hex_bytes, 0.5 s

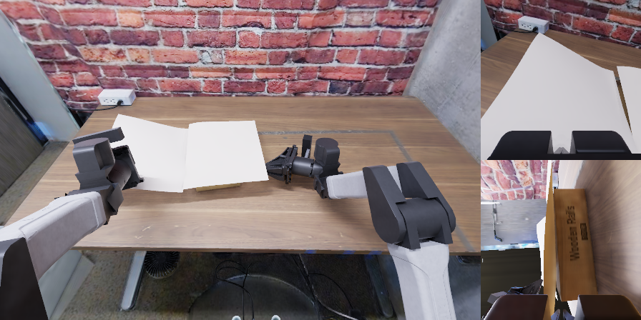R 55 539 482, -92 12 38, 10 99 -6, 2. L -296 490 426, -19 44 88, 96 -10 25, 0. Camera 610, -1 72 70, 100 1 0

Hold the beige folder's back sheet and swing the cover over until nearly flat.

80380F8007FA80B803FFF75A7AA85C7B97D87D1FFF
